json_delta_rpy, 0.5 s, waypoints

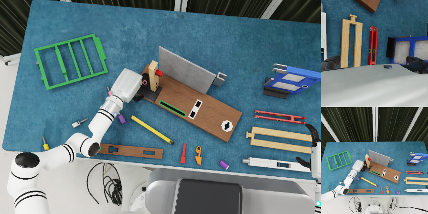R 335 -416 195, 51 30 -81, 84 2 54, 103, tips -7 43 132, -7 162 139, -15 90 84, -33 89 79, -52 94 76. L 493 104 58, 16 -47 -87, 92 -25 30, 54, tips -7 56 137, -6 129 144, 6 84 87, 23 85 82, 42 91 79. Camera 202 15 1118, 21 2 -98, 10 -99 0

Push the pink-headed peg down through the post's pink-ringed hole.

{"right": {"index": {"index_x": 0.0, "index_y": 0.1, "index_z": 0.0}}, "left": {"position": {"x": -12.4, "y": 33.6, "z": 8.8}, "rotation": {"roll": 18.1, "pitch": -7.2, "yaw": -8.5}, "grip": 0.43, "thumb": {"thumb_x": 0.0, "thumb_y": 2.4, "thumb_z": -0.2}, "index": {"index_x": 0.1, "index_y": -1.5, "index_z": -0.2}}}
